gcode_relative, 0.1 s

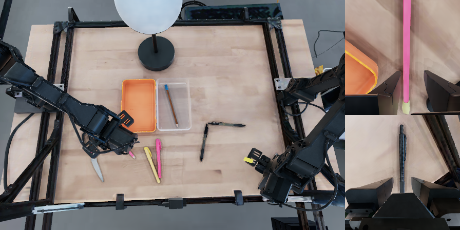R -278 -328 35, -9 -15 -99, -58 -79 17, 31. L -141 214 30, 1 4 -100, -69 72 2, 26. Camera -306 12 809, 30 -2 -95, -3 -100 1

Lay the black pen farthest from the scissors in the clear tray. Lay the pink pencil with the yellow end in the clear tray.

T1 G91 G1 X1.1 Y2.9 Z-0.2 A0.0 B0.0 C0.0 S31.7
T2 G91 G1 X0.0 Y0.0 Z0.0 A0.0 B0.0 C0.0 S25.2
